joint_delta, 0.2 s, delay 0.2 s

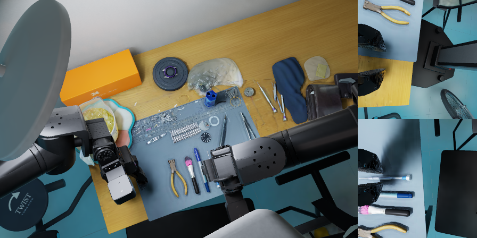R joints -86 -39 120 -126 35 3 68, 289 -81 13, 12 1 -99, -9 100 0, 15. L joints -90 51 -118 -106 5 -24 -69, 263 150 58, -43 -12 -89, -26 97 -1, 32. Camera 194 39 960, 26 -5 -96, -19 -98 0

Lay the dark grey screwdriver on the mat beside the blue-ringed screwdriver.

R481489489481481494513501 L500500500500500500500501
